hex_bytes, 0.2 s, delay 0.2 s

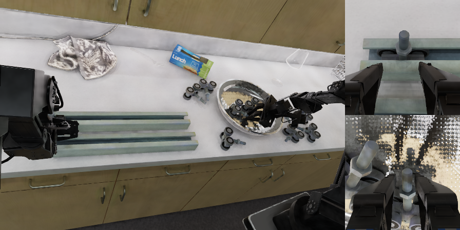R 559 687 682, -30 91 28, -38 15 -91, 20. L -172 631 443, -20 58 79, 97 1 24, 40. Camera 710, 23 73 64, 96 -30 0

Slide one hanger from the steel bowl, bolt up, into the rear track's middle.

7E77F47C6800800800FFF800800800800800800630
